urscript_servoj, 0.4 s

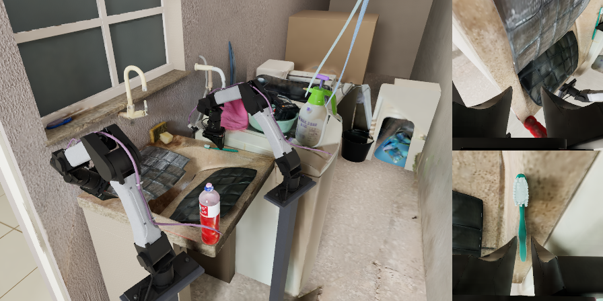R joints -1 132 106 -61 -2 -32, 427 -330 21, 6 3 -100, 52 -86 1, 21. L joints 8 109 77 -46 43 -8, 366 240 95, 25 -65 -71, 10 -72 69, 43. Camera -551 606 795, 61 -61 -51, -71 -71 0
servoj([-0.0107, 2.3009, 1.8463, -1.0568, -0.0314, -0.5559]) # right
rq_move(194) # right
servoj([0.1354, 1.9043, 1.3471, -0.8042, 0.7497, -0.1483]) # left
rq_move(128) # left

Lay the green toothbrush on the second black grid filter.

servoj([-0.0123, 2.3018, 1.8166, -1.0455, -0.0308, -0.5582]) # right
rq_move(255) # right
rq_move(127) # left
